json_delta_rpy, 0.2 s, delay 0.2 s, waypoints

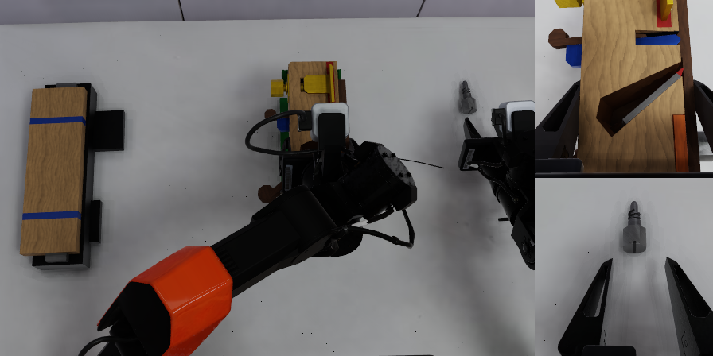R 437 -282 41, 87 6 -50, 5 -100 -2, 40. L 366 -18 145, 76 0 -65, 0 -100 -1, 80. Camera 75 57 913, 30 0 -95, -2 -100 0

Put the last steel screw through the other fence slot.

{"right": {"position": {"x": -0.8, "y": 3.4, "z": -3.2}, "rotation": {"roll": -0.9, "pitch": 0.4, "yaw": 0.2}, "grip": 0.42}, "left": {"position": {"x": 0.0, "y": -0.1, "z": -0.2}, "rotation": {"roll": -0.3, "pitch": -0.5, "yaw": 0.0}, "grip": 0.42}}
